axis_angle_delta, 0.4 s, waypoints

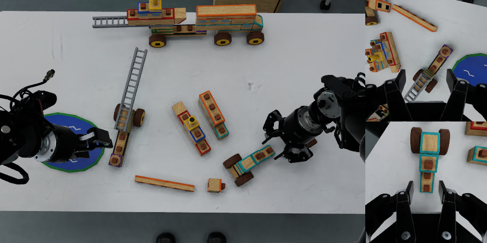R 341 -210 82, -21 29 -93, 82 57 0, 46. L 323 213 185, 9 -42 -90, -25 87 -43, 66. Camera 166 21 1005, 26 0 -97, -1 -100 0

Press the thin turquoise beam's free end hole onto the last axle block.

right position: -0.5 0.7 -1.5; rotation: -0.02 0.23 -0.97 3.9; gripper: 4.7
left position: 0.0 0.0 0.0; gripper: 6.7
